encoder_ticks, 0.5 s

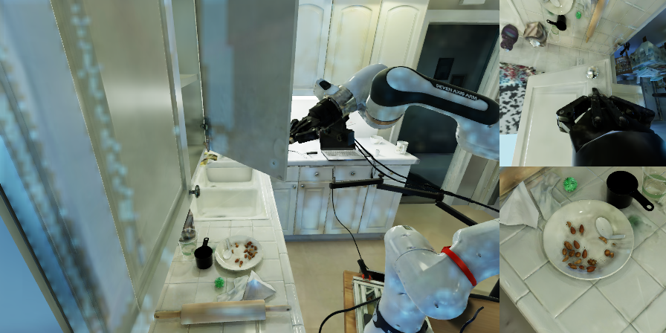R joints 8 -59 -26 -135 21 121 -54, 381 -77 573, 71 47 -53, -56 83 -2, 0. Camera 286 568 792, 27 -87 -41, -96 -29 0
2145,1374,1750,509,2289,3422,1433,0

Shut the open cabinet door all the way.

2130,1401,1867,458,2325,3540,1533,0
